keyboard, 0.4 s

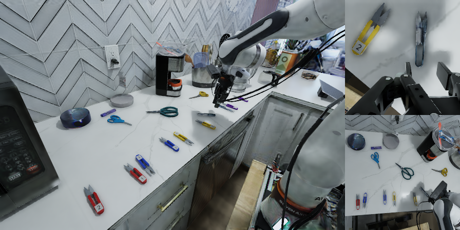R 246 402 763, -19 98 -2, 1 2 100, 42. Camera 478, 3 53 85, 100 -5 0

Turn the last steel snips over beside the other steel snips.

> a7 f4 w3 q1 l8
